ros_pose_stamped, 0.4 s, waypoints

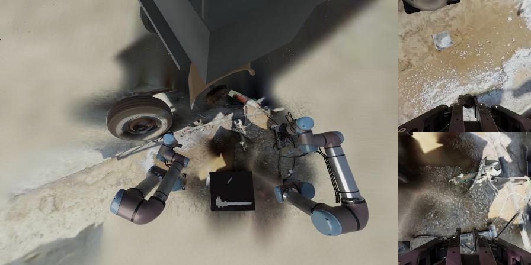R 372 -255 301, 0 1 -100, 100 -3 0, 24. L 294 511 59, 1 -1 -100, 22 98 -1, 19. Camera 90 299 1480, 22 1 -97, 5 -100 0
right_pose: {position: {x: 0.3722, y: -0.2553, z: 0.3013}, orientation: {x: -0.718, y: -0.696, z: -0.001, w: 0.003}}
right_gripper: {position: 0.0240}
left_pose: {position: {x: 0.2942, y: 0.5110, z: 0.0594}, orientation: {x: 0.111, y: 0.994, z: -0.006, w: 0.004}}
left_gripper: {position: 0.0195}

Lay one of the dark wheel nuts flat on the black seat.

right_pose: {position: {x: 0.3723, y: -0.2554, z: 0.3013}, orientation: {x: -0.718, y: -0.696, z: 0.000, w: 0.004}}
right_gripper: {position: 0.0241}
left_pose: {position: {x: 0.2639, y: 0.3584, z: 0.1609}, orientation: {x: 0.342, y: 0.939, z: -0.030, w: 0.015}}
left_gripper: {position: 0.0005}
